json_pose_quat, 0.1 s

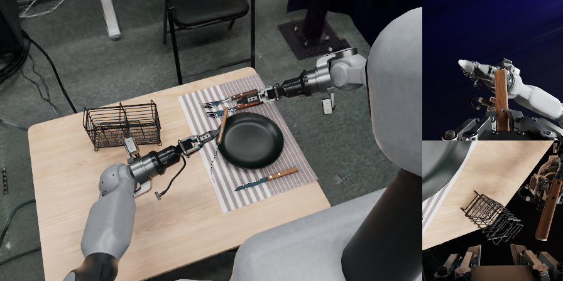R 560 -93 187, 29 89 -35, -55 46 70, 37. L 483 2 191, 8 -97 21, -38 17 91, 14. Camera -46 204 1036, 51 -17 -84, -33 -94 -1
{"right": {"position": [0.560, -0.093, 0.187], "rotation": [0.283, -0.171, 0.805, 0.492], "gripper": 0.037}, "left": {"position": [0.483, 0.002, 0.191], "rotation": [0.759, 0.620, -0.092, 0.176], "gripper": 0.014}}

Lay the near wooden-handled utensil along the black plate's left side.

{"right": {"position": [0.532, -0.075, 0.211], "rotation": [0.266, -0.057, 0.790, 0.549], "gripper": 0.038}, "left": {"position": [0.494, 0.019, 0.201], "rotation": [0.778, 0.602, 0.015, 0.176], "gripper": 0.000}}
